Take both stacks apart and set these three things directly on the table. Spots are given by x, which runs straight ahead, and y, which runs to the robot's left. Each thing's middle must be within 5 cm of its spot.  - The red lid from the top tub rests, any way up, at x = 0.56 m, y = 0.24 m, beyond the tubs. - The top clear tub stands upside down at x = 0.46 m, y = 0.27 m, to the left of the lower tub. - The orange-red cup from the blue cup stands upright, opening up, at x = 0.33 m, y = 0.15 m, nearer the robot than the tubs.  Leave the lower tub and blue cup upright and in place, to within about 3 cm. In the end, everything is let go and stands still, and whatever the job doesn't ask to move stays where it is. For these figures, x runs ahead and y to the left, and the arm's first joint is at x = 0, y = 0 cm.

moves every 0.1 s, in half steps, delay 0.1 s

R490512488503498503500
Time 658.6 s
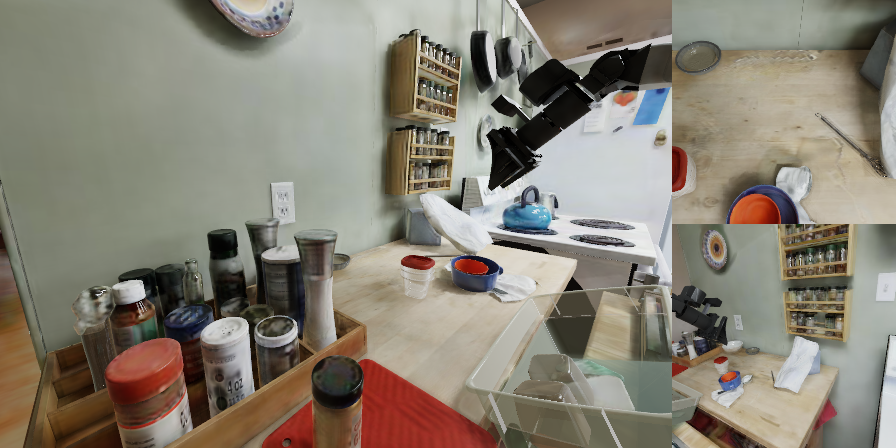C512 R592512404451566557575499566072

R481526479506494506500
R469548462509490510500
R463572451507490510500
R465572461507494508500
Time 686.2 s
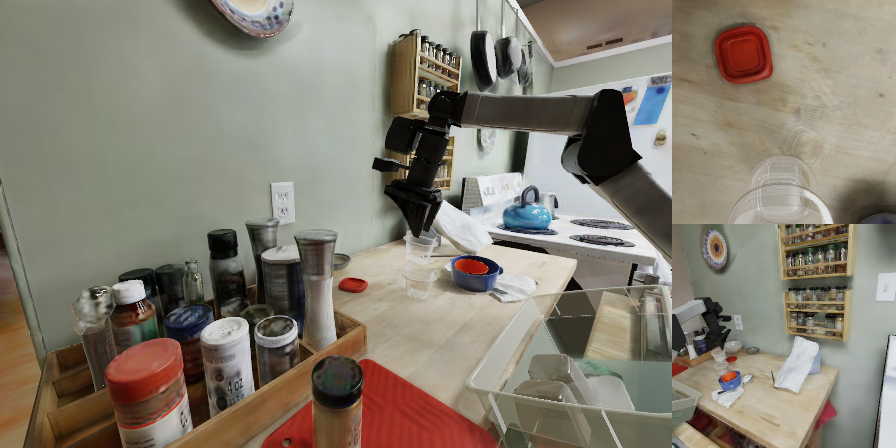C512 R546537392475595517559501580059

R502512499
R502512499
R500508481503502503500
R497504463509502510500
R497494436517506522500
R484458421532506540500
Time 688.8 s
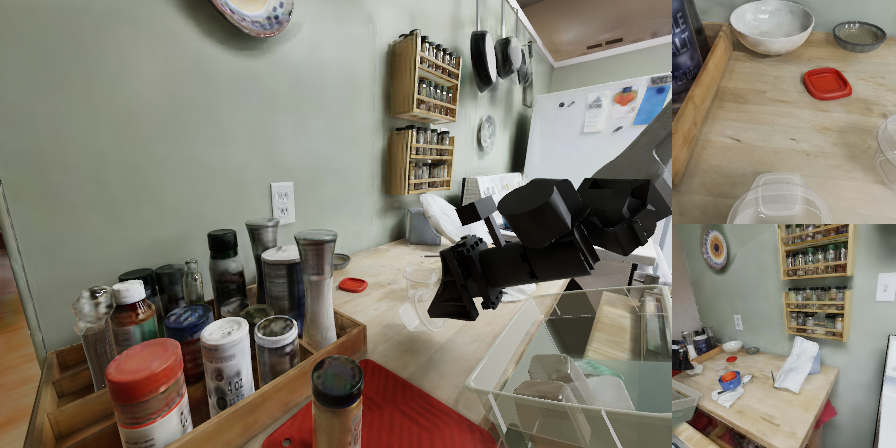C512 R540558351435544562568498574059

R512518505506504506500
R514518504506504505500
R515516502505504503500
R520520498506502500500
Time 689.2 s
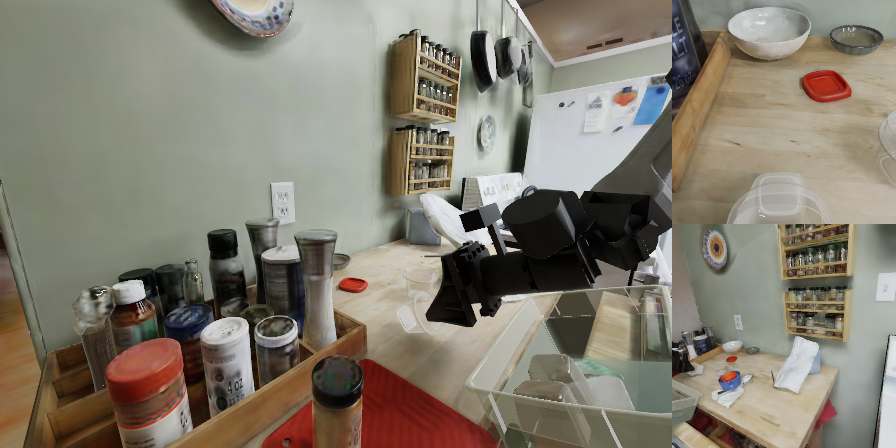C512 R540559351434540563569500572059

R522520497
R523520499505502496516
R521518500505502494516
R521518502503500495512
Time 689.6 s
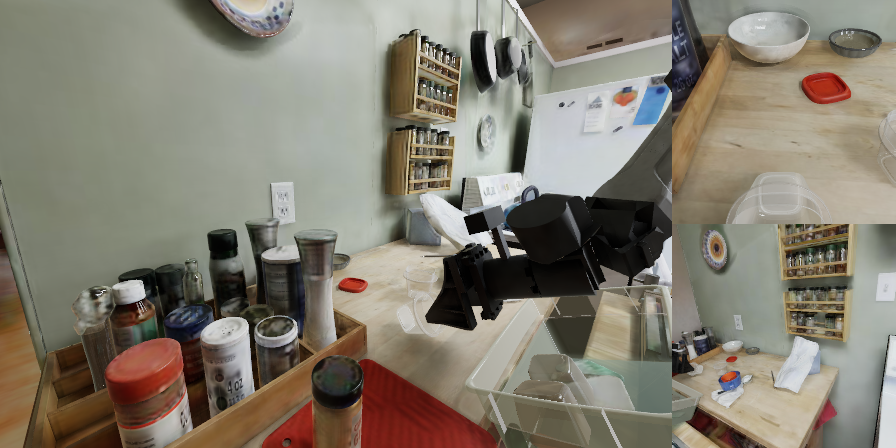C512 R540560351433538564569500572069

R520516504
R520514504
R516508503
R507500502
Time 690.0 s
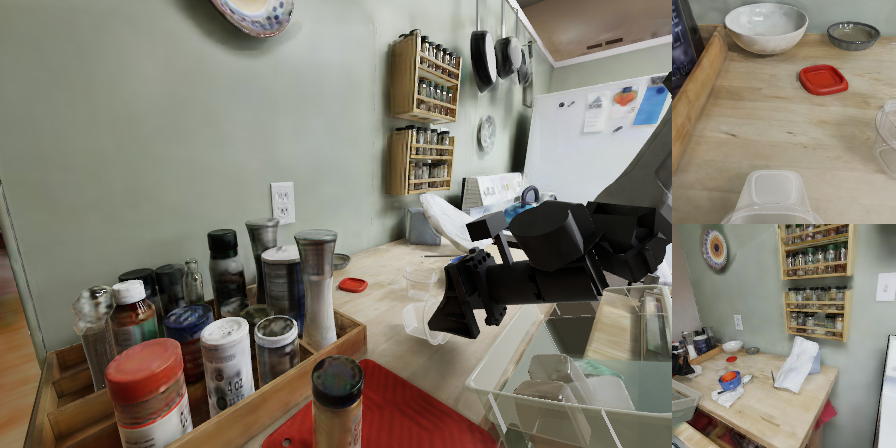C512 R542562351434540564569499572075

R502494499
R500494500
R500494500
R500494500
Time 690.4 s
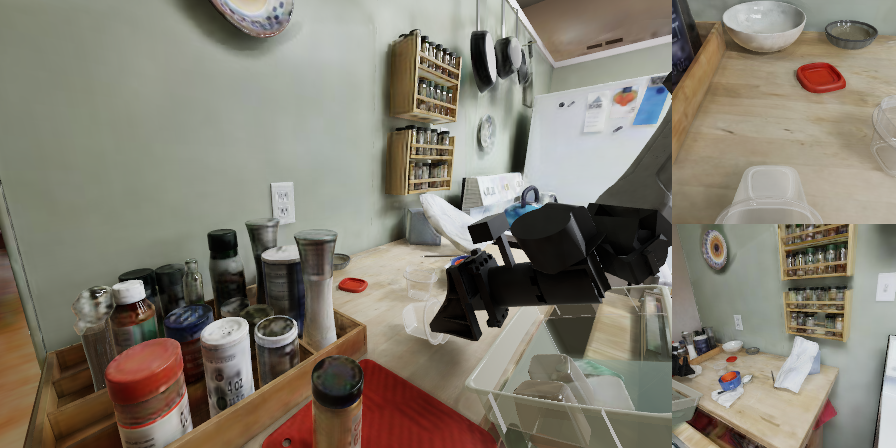C512 R543563351434540564569498572075

R500494500
R500494500
R500494500
R500494500
R500494500
R500494500
R500496500
R500494500
R500496500
R498496501
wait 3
R508486491491500492500
R516472484484500484500
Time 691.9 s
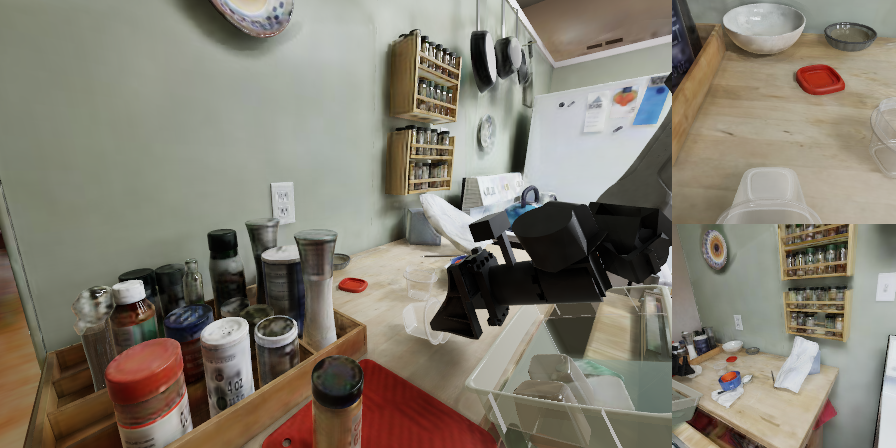C512 R543562351434539564569498572075

R518458478473500475500
R512450471461500470500
R509466481454500462500
R515492493452498454500
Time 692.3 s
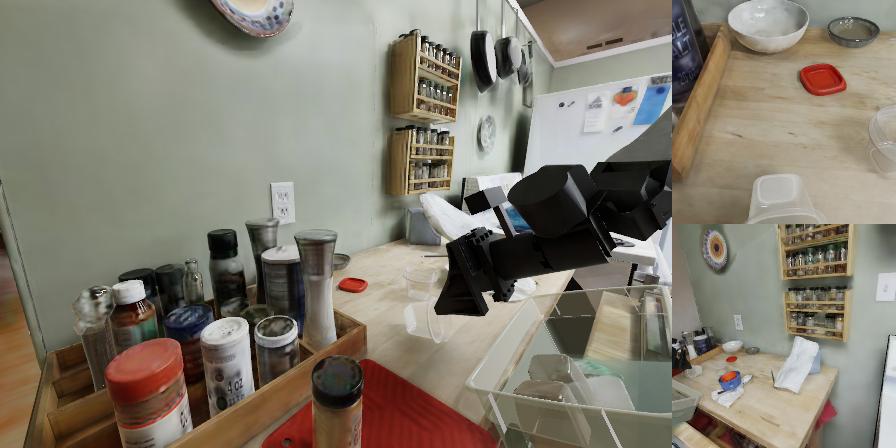C512 R542552348437549560569500573075

R517516507452498446500
R515532508450498442500
R508548504450496440500
R507556502447494439500
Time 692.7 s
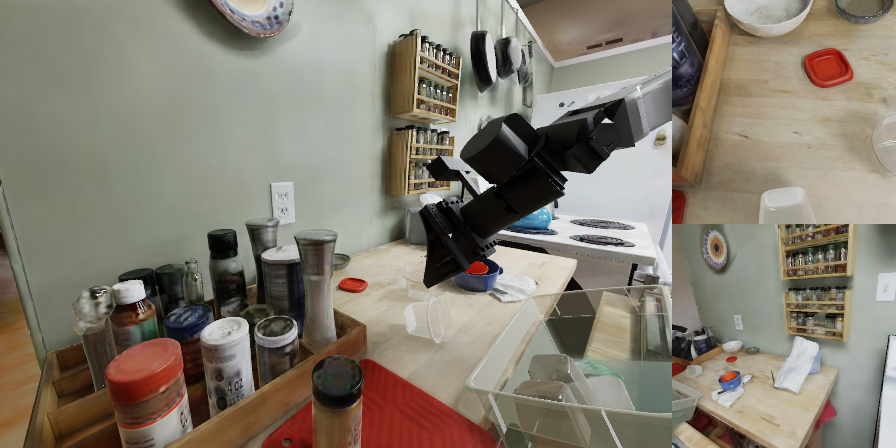C512 R539545352445568549569504572075

R508554504445494440500
R506546505448494443500
R515540495458494454500
R520538490463492457500
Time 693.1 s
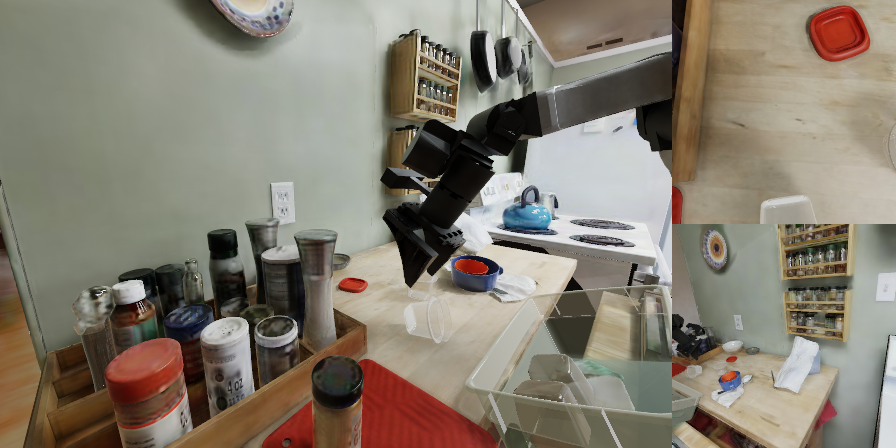C512 R534548357460586532570506571075

R524536488465492456500
R511532494466494460500
R515532500470496465500
R523534501472496465500
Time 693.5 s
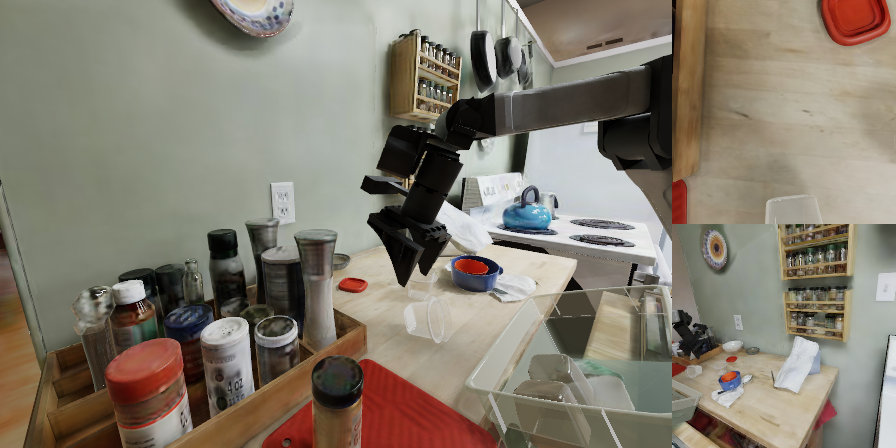C512 R532548357470593521569506572075

R523532499473496467500
R516532497473496469500
R518532496474498470500
R523532495479498473500
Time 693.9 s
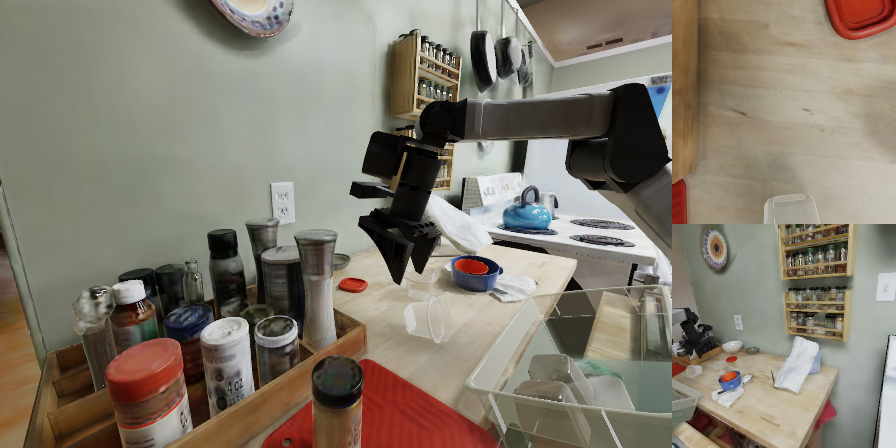C512 R530548359477596513569507572075

R531532492484498476500
R532530490486500477500
R522530491488500483500
R515530493489500487500
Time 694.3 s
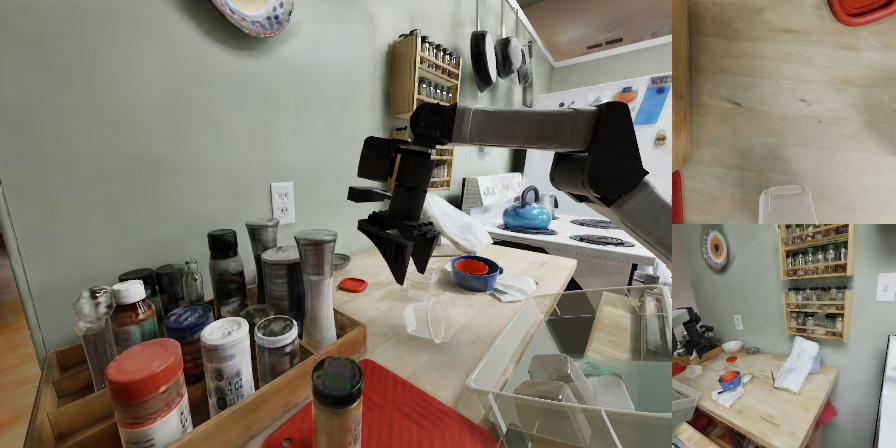C512 R532548359482598509568506573075

R513532494489500487500
R510528497492502488500
R506520500493502492500
R504504501
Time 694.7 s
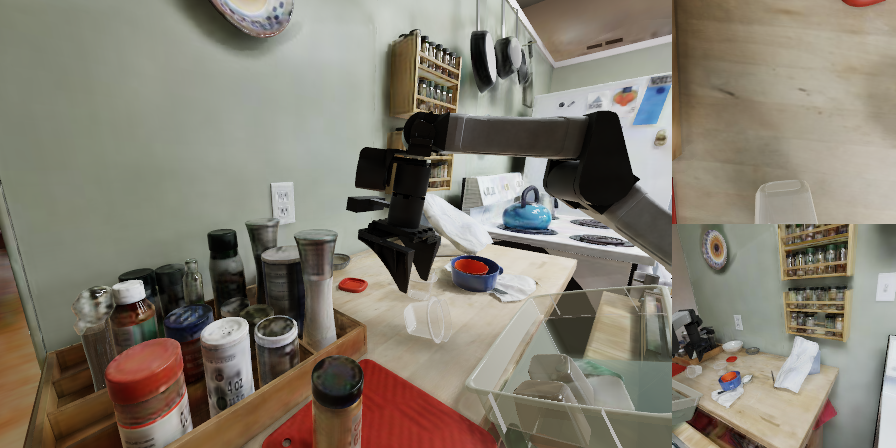C512 R533552358488599505569505573075

R501494502
R496490501
R494492500
R496492501
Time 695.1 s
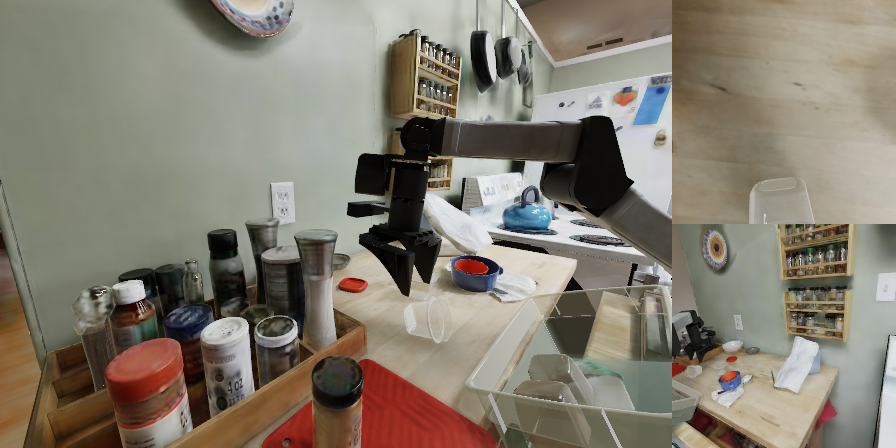C512 R534553358489599504569505572075

R498498501
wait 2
R497516499501500497500
R495532497501498496500
R496556495499498490500
R499580492497498484500
R501592491498498480500
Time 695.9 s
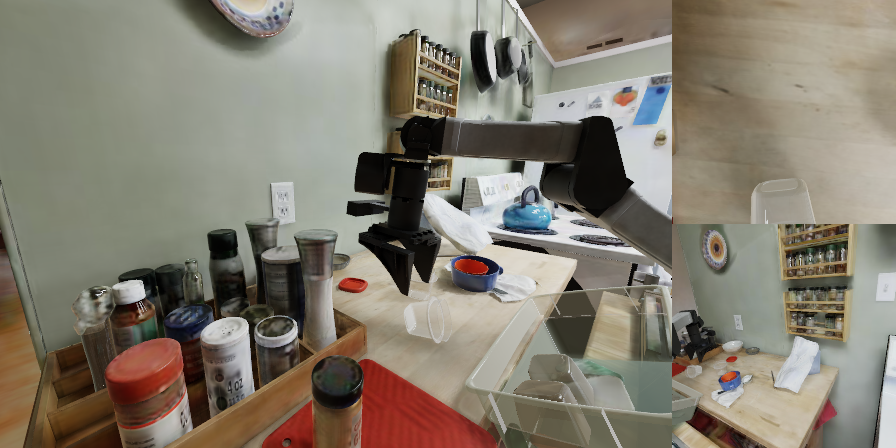C512 R534554358490599503569505572075

R503588491498498480500
R504568492498498486500
R502542493499498492500
R498520492501498497493
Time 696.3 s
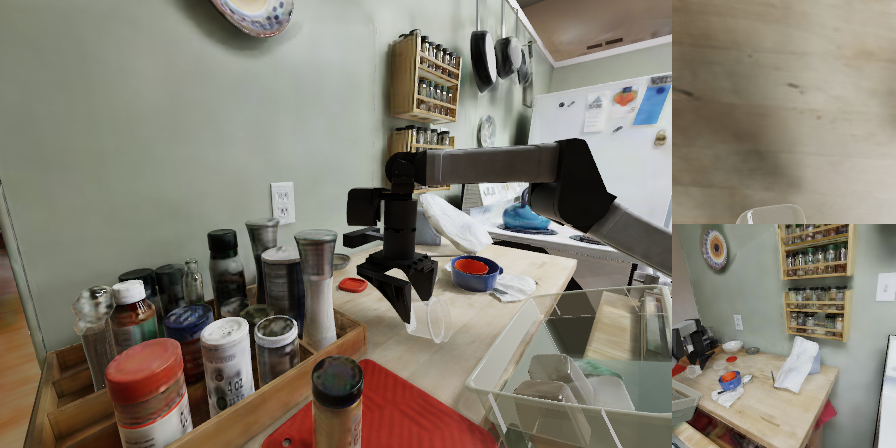C512 R535565358500600501569499572075

R496518493501498497493
R496518493501498497487
R496516493502498499487
R498516492501498497487
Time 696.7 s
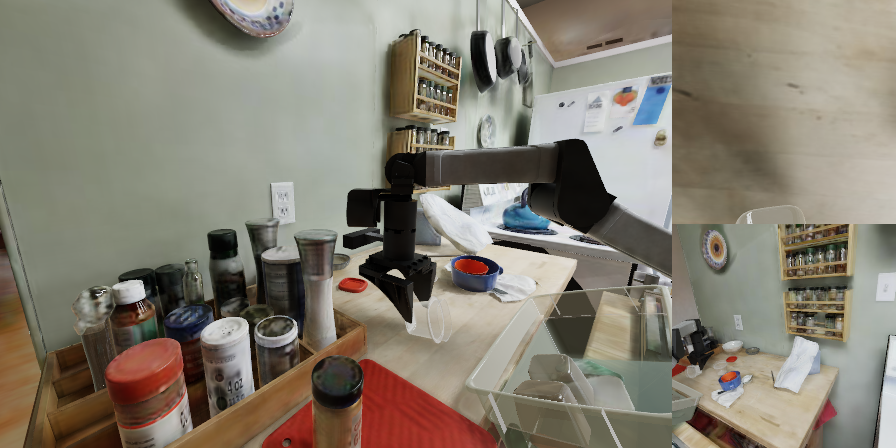C512 R535566358500600501569499572050

R498516492501498497487
R496516495502498499493
R497516497502498499487
R497516497499500498487
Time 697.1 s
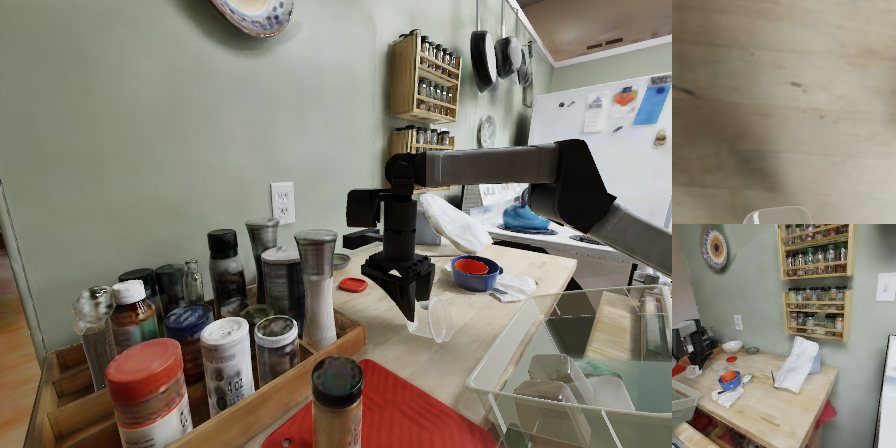C512 R535566357500600501569499572048

R497514497499500498493
R499514496499498498493
R497500497501500502493
R497488497501500504490
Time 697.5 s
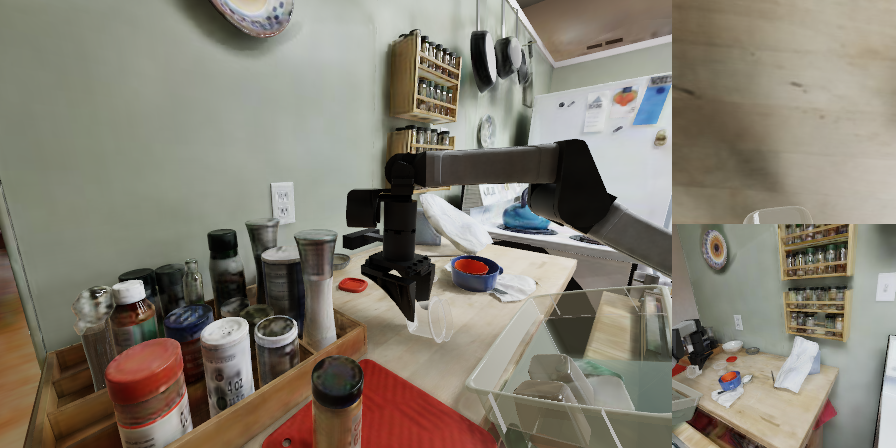C512 R535566357500600501569499572048

R497470497502500508490
R497452497504500511490
R497452497502500512490
R497452497502500512490
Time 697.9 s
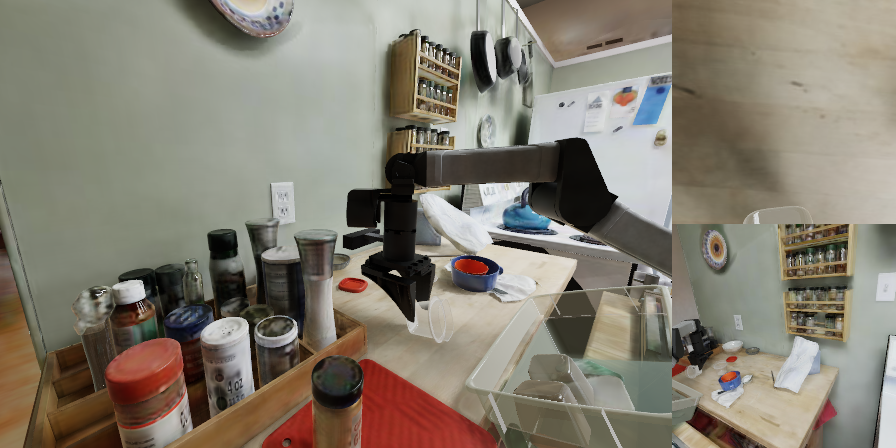C512 R535566357500600501569499573048

R496454499501500510490
R496454501501500510490
R497452503501500510490
R497454503503500510490
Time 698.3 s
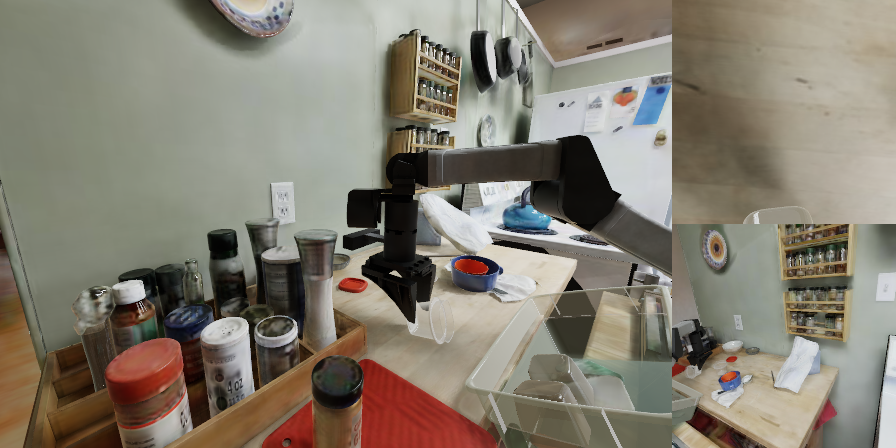C512 R535566356500600502568499573048

R497454505503502510490
R497456505503502510490
R497460505501502508490
R499476504
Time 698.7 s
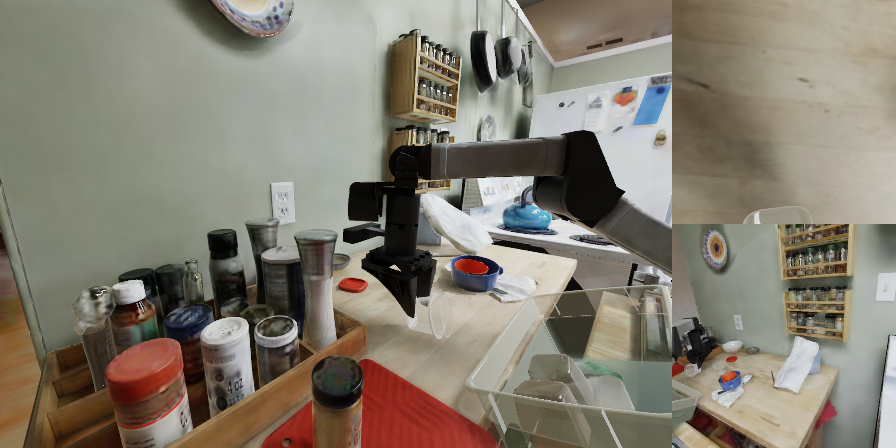C512 R534562356496600502568501573048

R503494503
R508508499
R508510499
R508510499
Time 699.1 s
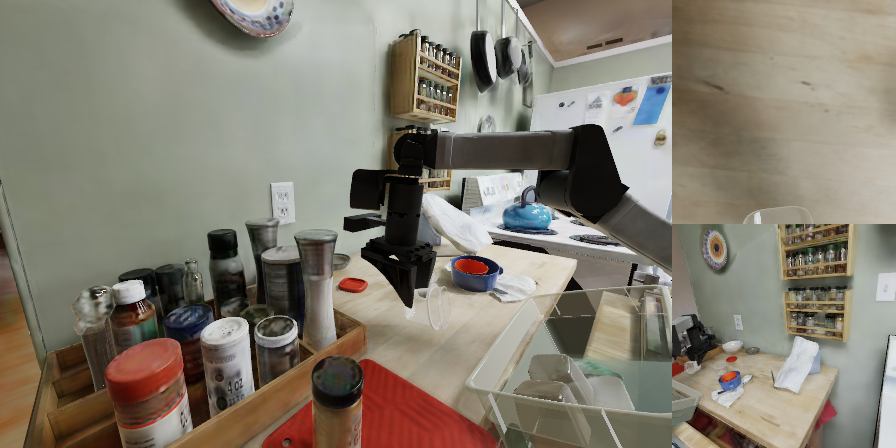C512 R534559357493600503568503573048

R506508500
R504510499
R504508499
R502508499
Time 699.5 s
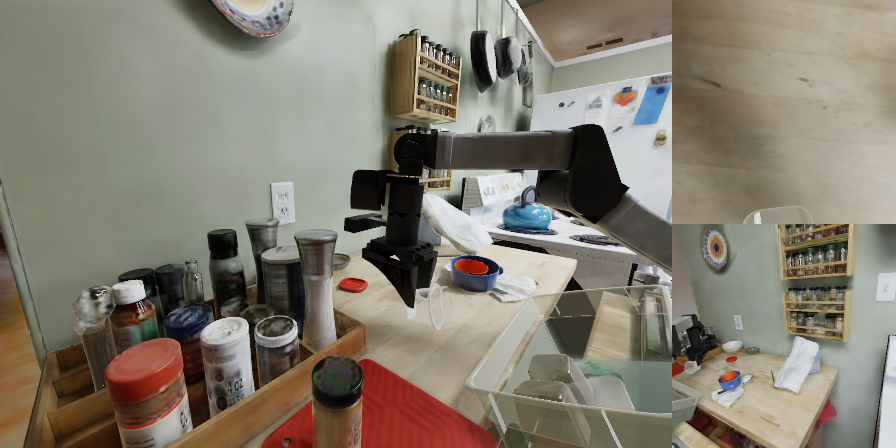C512 R534559356494600503568502573048

R502508499
R500508500
R500508500
R500508500
R500508500
R500508500
R500508500
R495500506511504509490
R492492513521506519490
R482474522531512532490
R452440534542514552490
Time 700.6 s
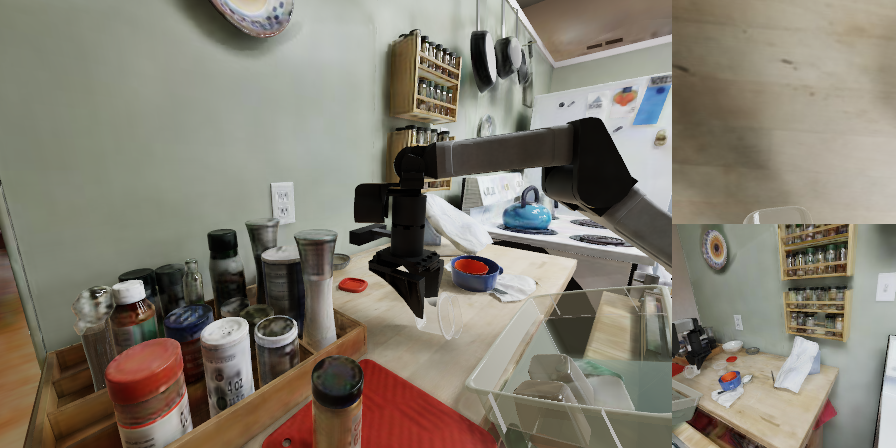C512 R539564356501600504569497572048

R430420539550514564490
R427420540552514565490
R432436543553516561490
R439450545551518555490
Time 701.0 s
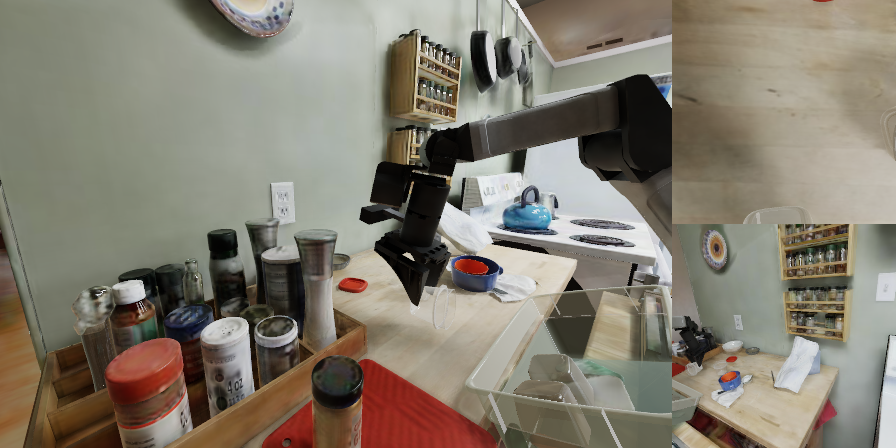C512 R537558360482596523573497569048

R442454548550518553490
R442450550551518555490
R440444550553518557490
R440436550553518557490
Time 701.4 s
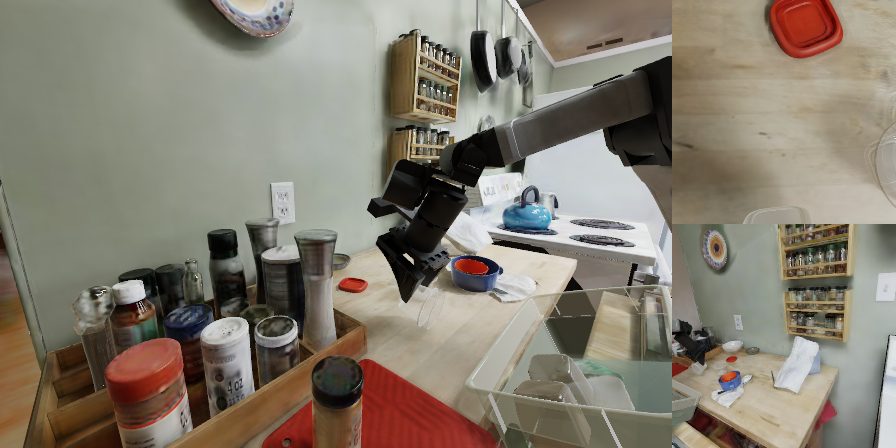C512 R534559365470585544577494564048

R438434551554518558490
R444434549555518556490
R449436550555518554490
R451436549556516551490
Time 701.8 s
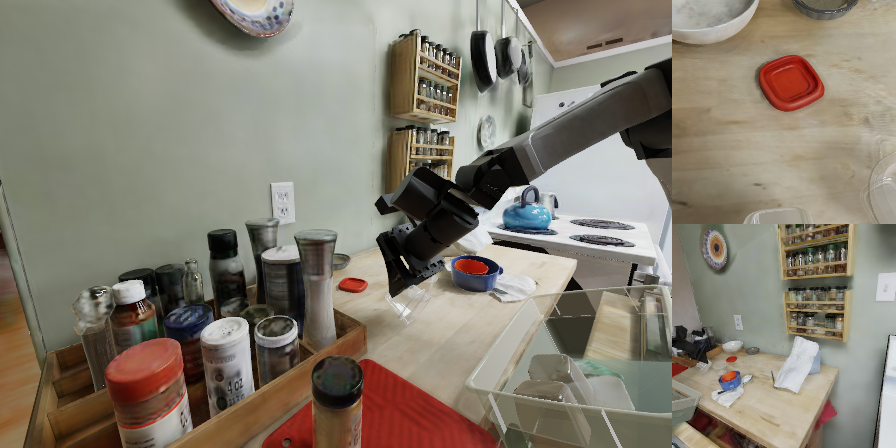C512 R529559370460566564582494558048

R456444547556516550490
R459448544557516547490
R465462541556516545490
R467478536555516541490
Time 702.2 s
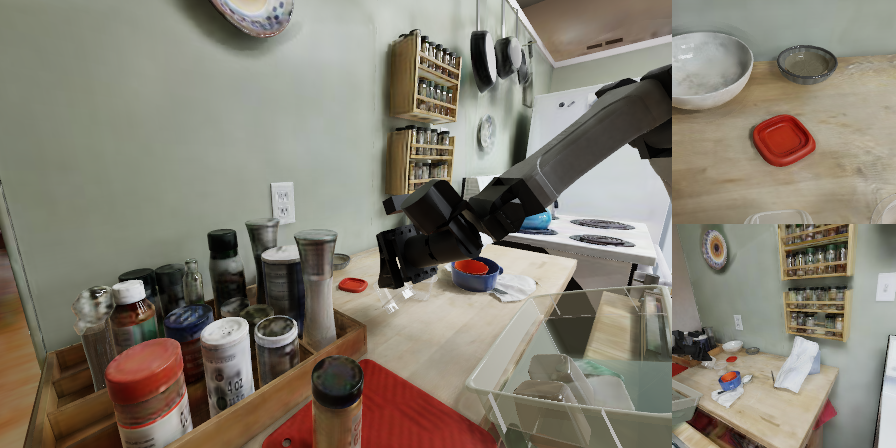C512 R524556376454540579585495552048

R479490526543514529490
R490496516532512521490
R496496508522510516490
R501502504519508513490
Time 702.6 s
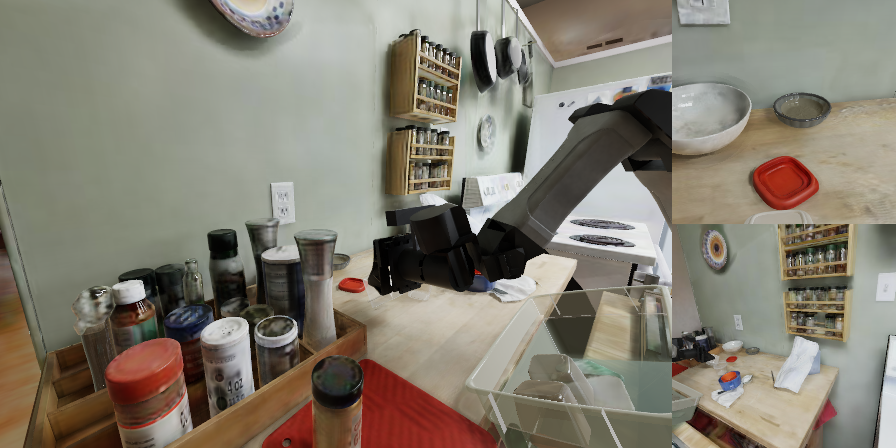C512 R520557380454518587588497548048

R504508501516508510490
R506512498513506508490
R508518499513506507490
R510522499512506505490
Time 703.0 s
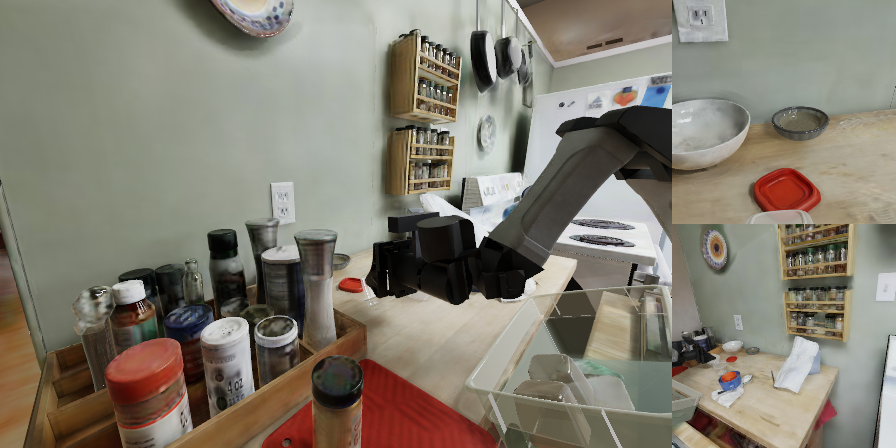C512 R519557380455510589589499546048

R512524498509506501490
R514524498508504498528
R514524498505504494528
R514524498504502492521
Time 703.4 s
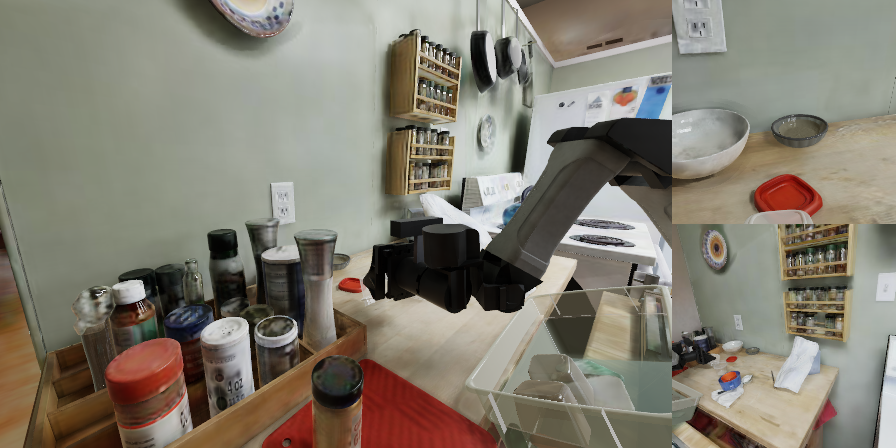C512 R519558381455505589590500545063

R511516496
R511512496
R510510497
R506508498
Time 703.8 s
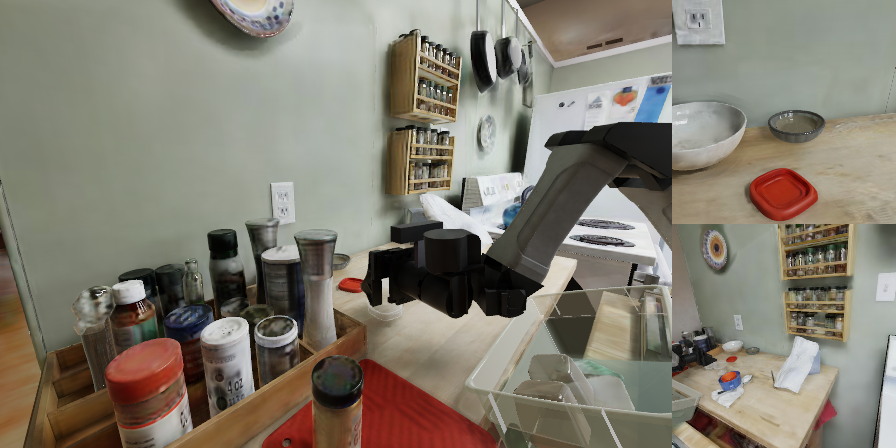C512 R520560380456505590590498544074

hold
hold
hold
hold
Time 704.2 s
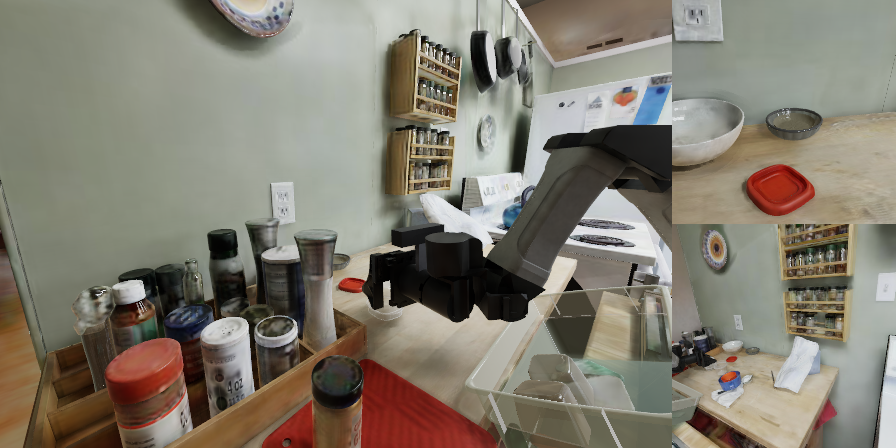C512 R521560380456505590590497544074

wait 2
R500482500493498498500
R500462500487496498500
R508436504474494491500
R513398507464490492500
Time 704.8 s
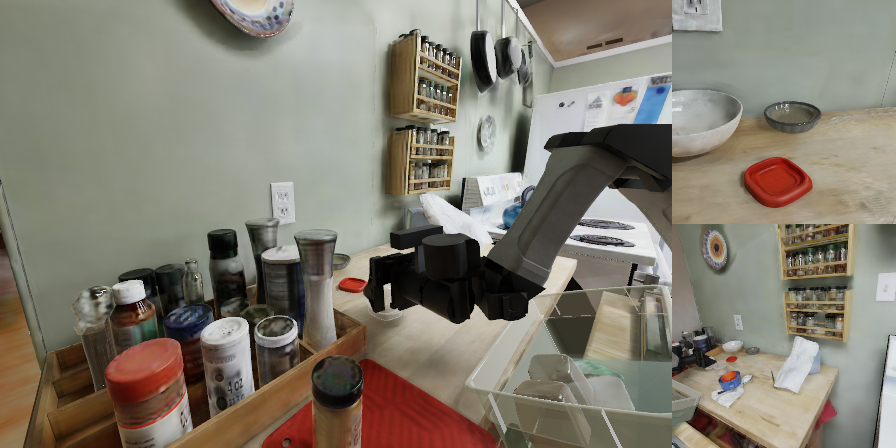C512 R522562380457509590590494544074

R530392516454486494500
R549408529448484493500
R567448533445484486500
R580478527443482480500
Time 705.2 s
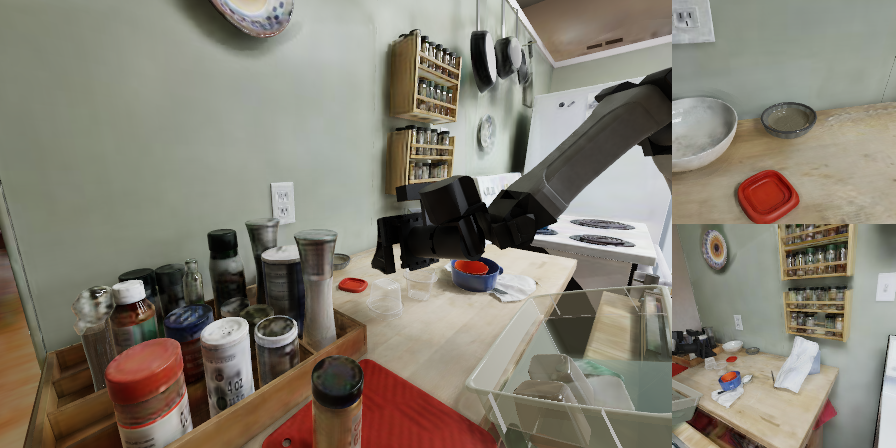C512 R528546385454528584588500548074

R561496508454482481500
R565498500454480481493
R571496501452480482493
R565486498458482488487
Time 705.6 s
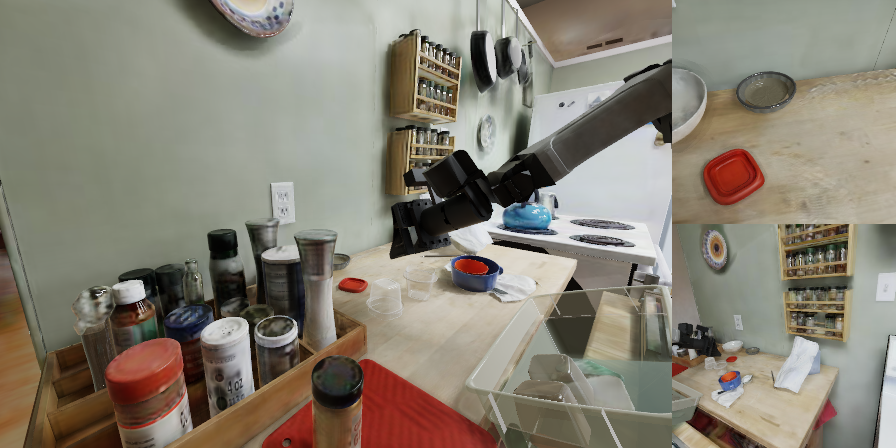C512 R536548390454547575585500552066

R572476509457484490487
R576474508457482489487
R567476500461482489487
R572472502460480487487
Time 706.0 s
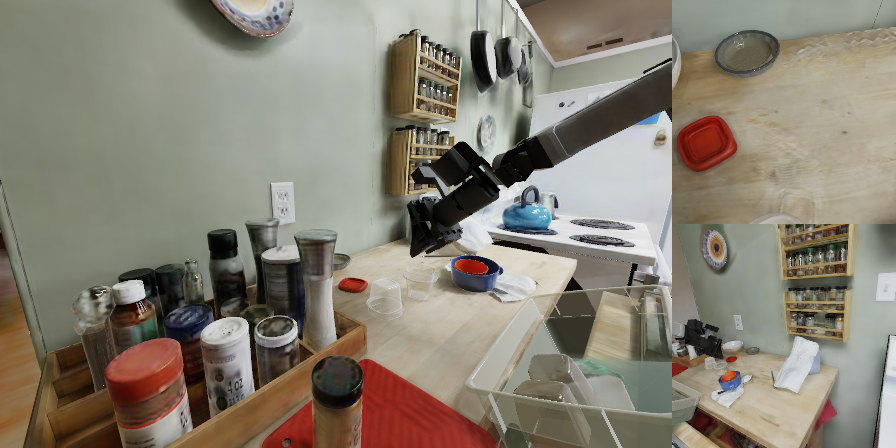C512 R547549394455563563583503555044

R572464502460478487487
R559454500466478492496
R567448506467480494488
R573448504464476492505
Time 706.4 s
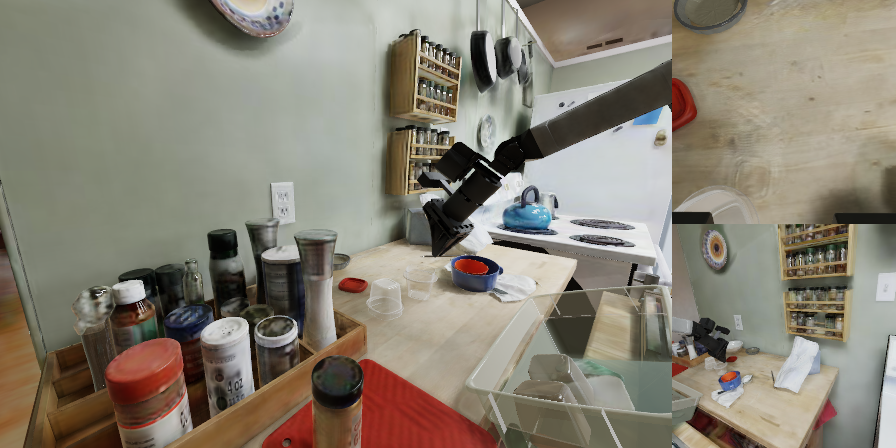C512 R560551399461579548581505558022

R567450500467478494500
R573452506468478491500
R574460502467478489500
R573468498467476487500
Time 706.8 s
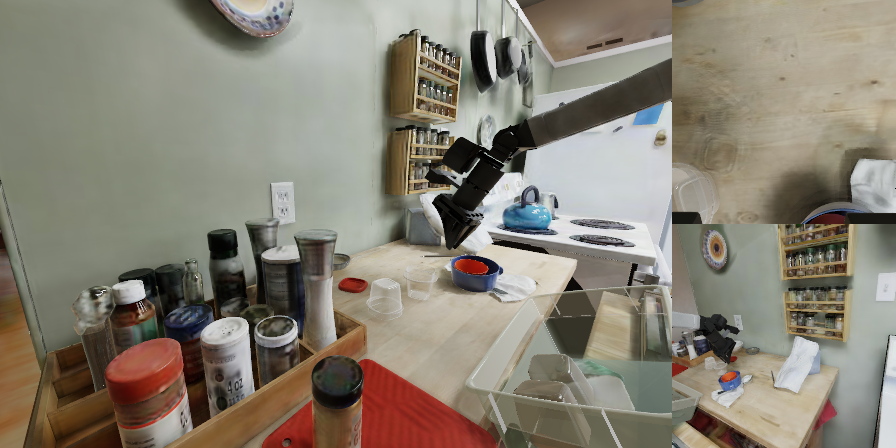C512 R569548404462586535578509561022

R553478494474482491500
R546490487474484491500
R541492485476484491500
R537484492477486495500
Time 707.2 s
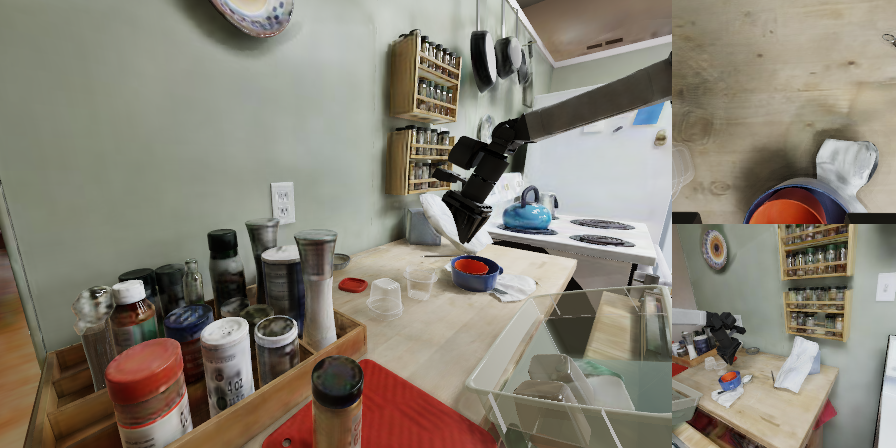C512 R578546406466591524575511565022

R535480499482490497500
R533478498485492498500
R520480491487494500500
R514480491487494500500
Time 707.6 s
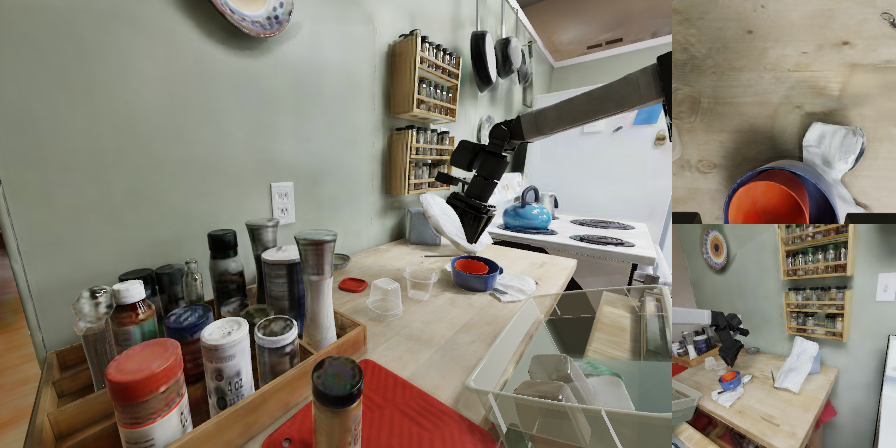C512 R583547407469593517573512567022

R513480496490494501500
R516478499490496501500
R519478500490496501500
R519478500490496501500
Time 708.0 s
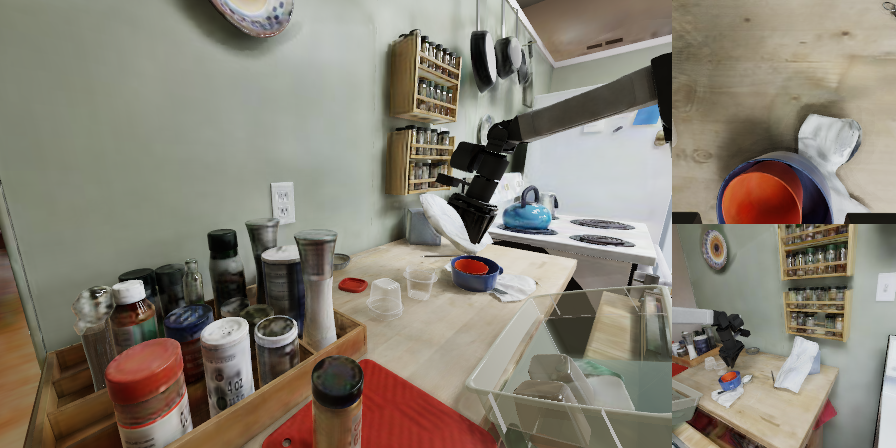C512 R585547408470594514572513568022

R511478496490498503500
R506480494492498502500
R502478493493498504500
R500478494495498504500
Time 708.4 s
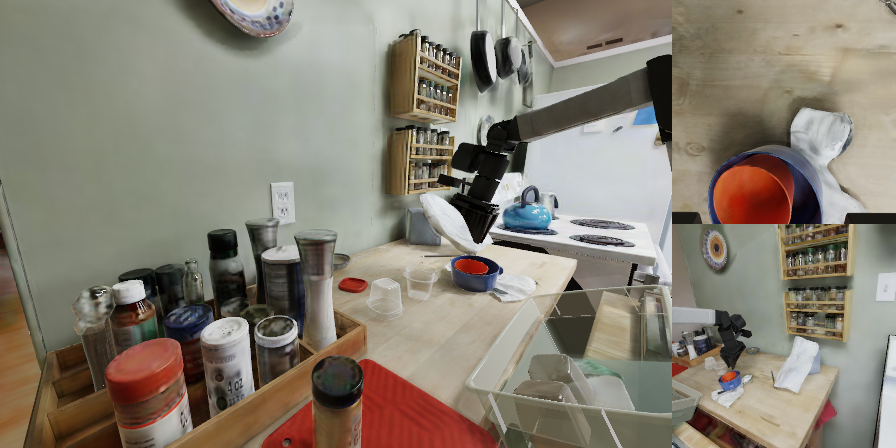C512 R587547408472595512571513569022

R498478494495500506500
R498478494495500506500
R499482496495500506500
R501486497
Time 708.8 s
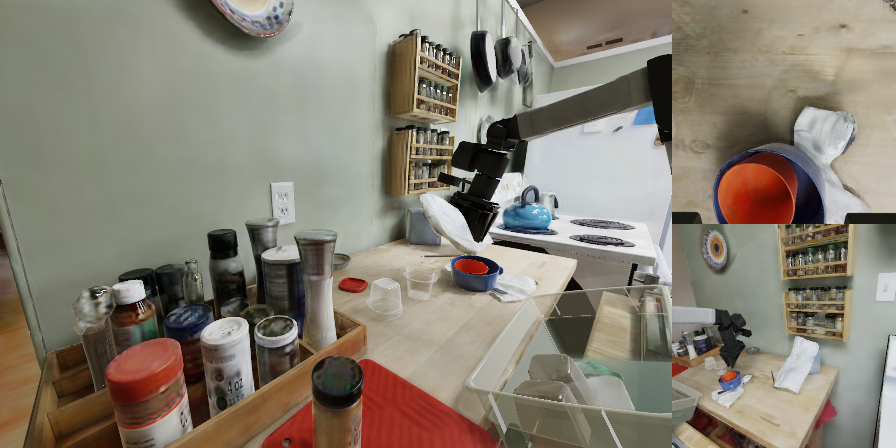C512 R587546408470595510571515569022

R501492497
R501498497
hold
hold
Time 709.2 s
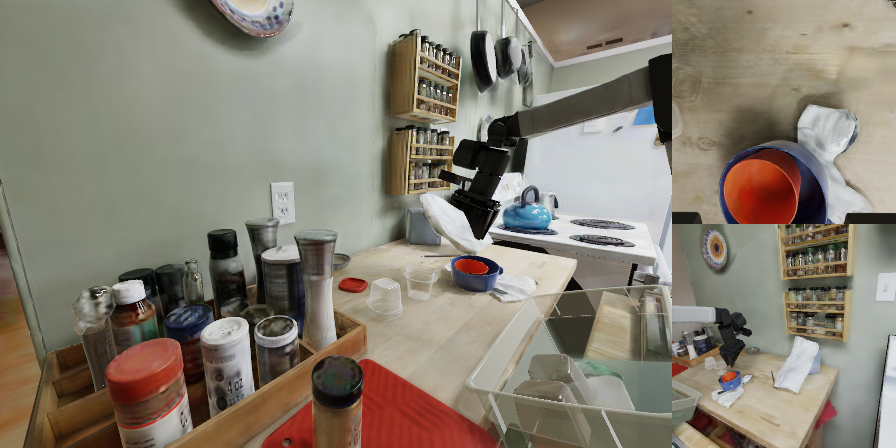C512 R587544407469595509571517569022

hold
R501512504499500496500
R500526506494502495500
R501548508489502491500
R501566510486502488500
R502574508483502486500
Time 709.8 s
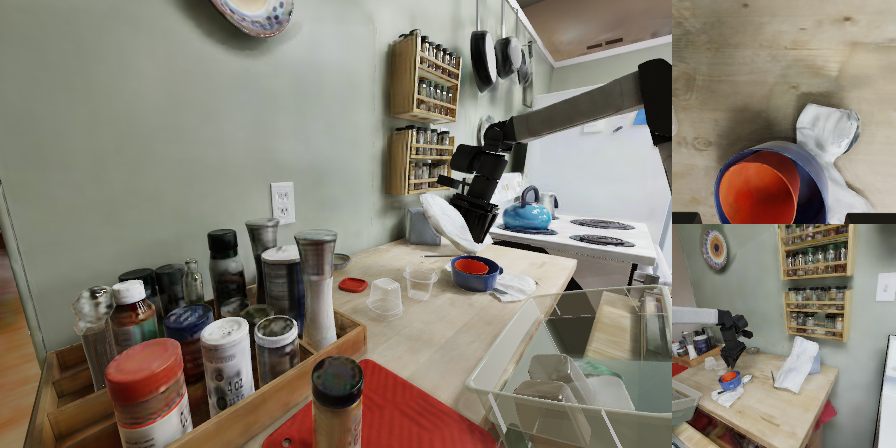C512 R587548408472596505571517568022

R501572504483502486500
R499558504488500489500
R497546503491500492500
R497532503494500494500
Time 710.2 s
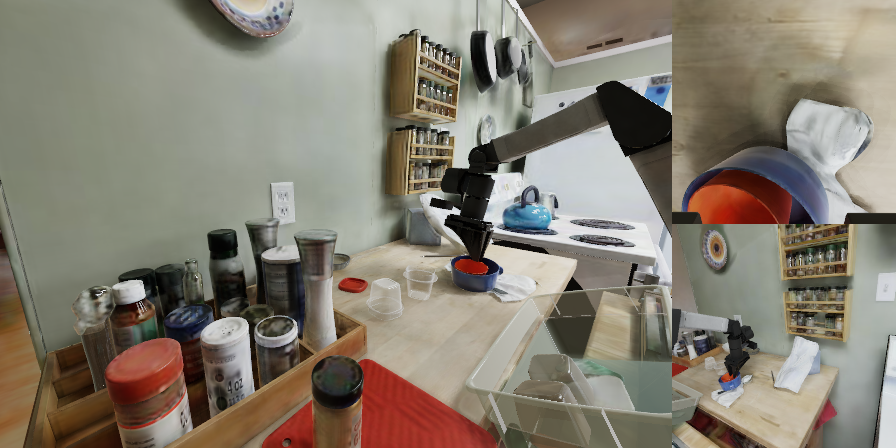C512 R588560407480598495573519566022

R495524504
R495514504499500498479
R497510503499500498479
R497508503499500498492
